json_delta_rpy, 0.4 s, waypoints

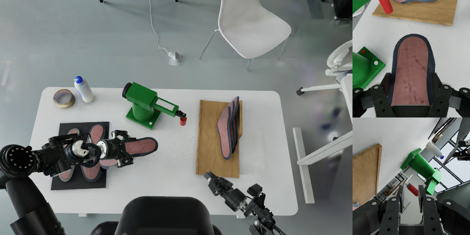R 280 -179 112, 69 68 -25, -31 59 75, 25. L 376 120 148, 29 -62 -73, -95 -26 -16, 68. Camera 67 -31 1179, 40 -1 -92, 2 -100 2

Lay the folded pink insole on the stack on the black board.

{"right": {"position": {"x": 18.5, "y": -49.5, "z": -28.6}, "rotation": {"roll": -9.2, "pitch": -5.4, "yaw": -7.0}, "grip": 0.30}, "left": {"position": {"x": 24.0, "y": 75.7, "z": -18.3}, "rotation": {"roll": 1.5, "pitch": 5.6, "yaw": 25.5}, "grip": 0.59}}
